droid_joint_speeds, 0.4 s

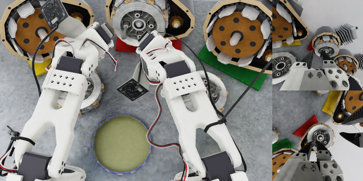R joints -21 -8 14 32 39, 285 -18 151, 77 24 -59, 26 72 64, 4. L joints 5 -11 15 30 -44, 290 58 167, 84 -16 -52, 22 -78 59, 20. Camera -23 -2 567, 42 -1 -91, 2 -100 1

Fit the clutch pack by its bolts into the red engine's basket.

[-0.40, -0.66, 0.69, 0.15, -1.61, 1.00, 0.00, 0.00, 0.00, 0.00, 0.00, 0.82]
